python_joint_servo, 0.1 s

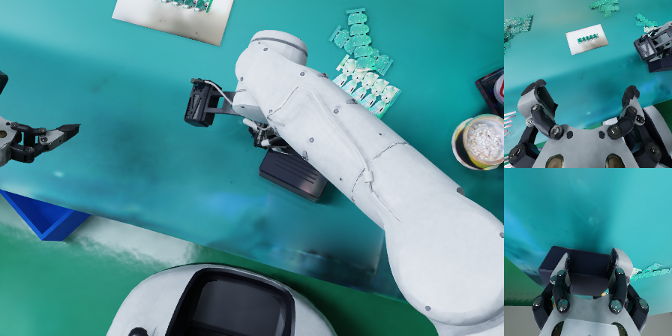R joints -1 -99 -33 -47 -5 -31 57, 452 36 45, 1 1 -100, 100 4 1, 70. L joints 109 -79 -121 -133 51 -29 -61, 359 340 213, 78 -23 -58, -28 -96 0, 120. Camera 243 5 921, 15 4 -99, 27 -96 0
right.servo_j([-0.016, -1.725, -0.574, -0.815, -0.089, -0.547, 0.999])
right.gripper.move(0.070)
left.servo_j([1.902, -1.377, -2.114, -2.323, 0.890, -0.510, -1.061])
left.gripper.move(0.120)

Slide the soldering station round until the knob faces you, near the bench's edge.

right.servo_j([-0.020, -1.654, -0.548, -0.830, -0.004, -0.388, 1.059])
